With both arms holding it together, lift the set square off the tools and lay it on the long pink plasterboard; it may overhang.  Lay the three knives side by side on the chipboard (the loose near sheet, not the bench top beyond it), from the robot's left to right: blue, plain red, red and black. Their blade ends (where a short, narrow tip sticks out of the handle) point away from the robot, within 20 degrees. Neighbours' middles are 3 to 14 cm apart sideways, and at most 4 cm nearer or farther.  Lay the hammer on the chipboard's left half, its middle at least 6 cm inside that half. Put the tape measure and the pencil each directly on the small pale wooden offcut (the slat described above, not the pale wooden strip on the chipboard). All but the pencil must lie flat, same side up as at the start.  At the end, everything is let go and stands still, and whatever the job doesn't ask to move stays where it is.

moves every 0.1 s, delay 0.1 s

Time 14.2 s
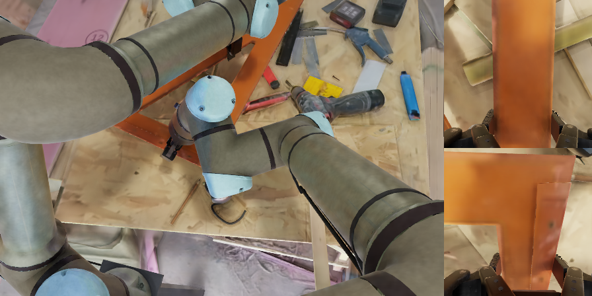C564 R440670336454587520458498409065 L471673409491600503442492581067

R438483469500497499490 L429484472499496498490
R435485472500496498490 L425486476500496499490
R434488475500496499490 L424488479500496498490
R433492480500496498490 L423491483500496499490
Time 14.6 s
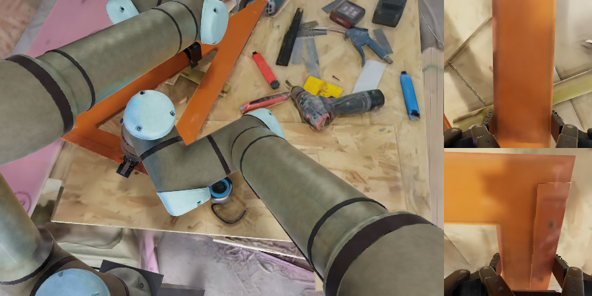C564 R417664325455588518462499408065 L445667400493600503438494578067

R432494482500496499490 L422494485499496499490
R431498487500496498490 L421497490499496499490
R430499489500496499490 L421499492499497498490
R430502494500496498490 L421502496500497498490
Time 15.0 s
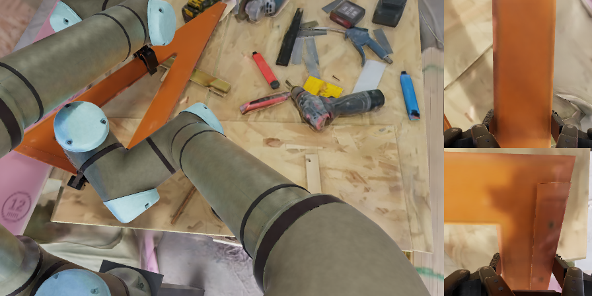C564 R392663320456588515466499406064 L416665396495600502434495575067

R430504496500496499490 L421504498500497499490
R430506498500496498490 L420505500499496499490
R430506498500497499490 L420506500499496499490
R430506499500497498490 L420506501499496498490
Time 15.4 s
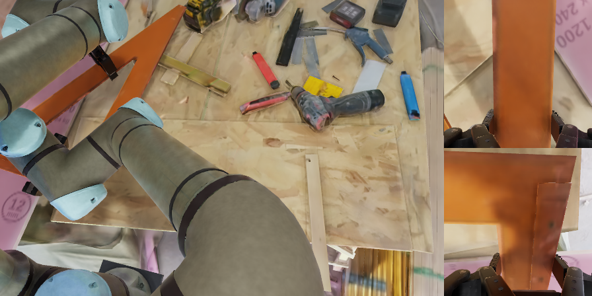C564 R370663318456589513470500405064 L391666395496600502431496572067

R431506499500497499490 L420507501499496499490
R431507499499496498490 L420507501499496499490
R431507498499496498490 L420508501499496499490
R431510498500496498490 L420510500499497498490
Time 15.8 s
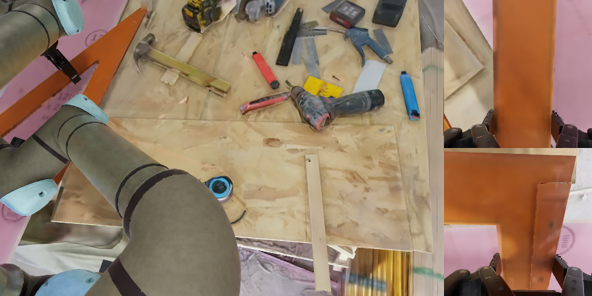C564 R345665317457590511474500403065 L363667395497600501428497569067

R432513498500496499490 L421512500499497498490
R440527498500496499490 L430527500499497499490
R448540498499496498490 L438540500499496499490
R469549498 L463549499
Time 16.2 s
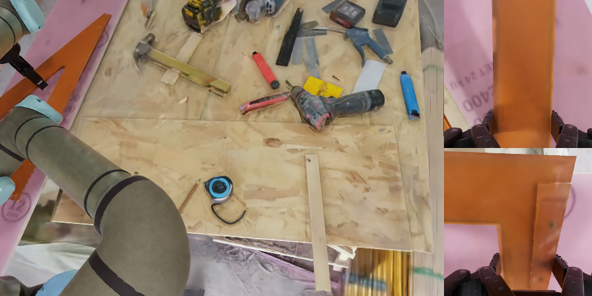C564 R322670317458590509479500402064 L336673395499600500425499566067

R484546499 L481545499
R498534500 L498533499
R499524500 L499524499
R500512499 L500512499
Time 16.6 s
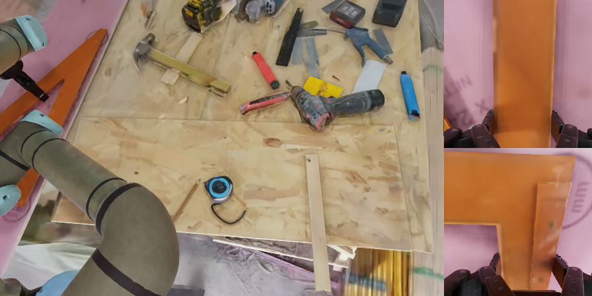C564 R316684316459591508480500402064 L329687395500600500424500564067

R500508499 L500507499
R500504499 L500503499
R500503500 L500503499
R500503500 L500503499
